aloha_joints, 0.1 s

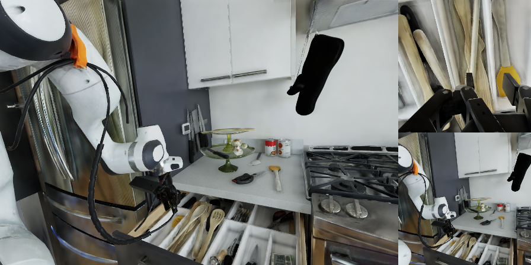R joints -5 -3 13 -148 -9 154 26, 469 64 4, 12 -6 -99, 18 98 -4, 37. Camera -40 -362 416, 87 46 -17, 45 -89 -9
[-0.080, -0.044, 0.224, -2.588, -0.165, 2.688, 0.445, 0.44]

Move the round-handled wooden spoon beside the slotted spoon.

[-0.109, 0.079, 0.192, -2.569, -0.225, 2.829, 0.483, 0.33]
